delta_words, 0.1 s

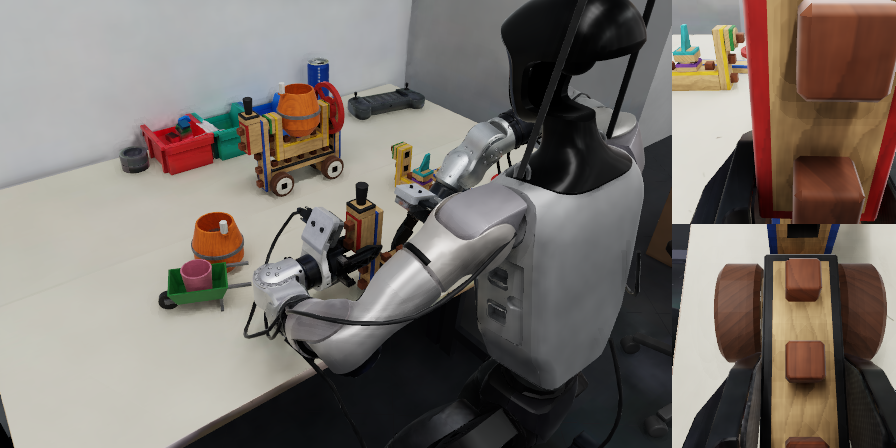R 111 573 745, -57 71 -41, -59 0 81, 31. L 50 518 702, 80 0 60, 60 1 -80, 31. Camera 625, 0 57 82, 100 0 0

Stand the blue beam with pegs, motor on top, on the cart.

R close 31 L right 3 down 1 near 1 tipaway 0 close 31
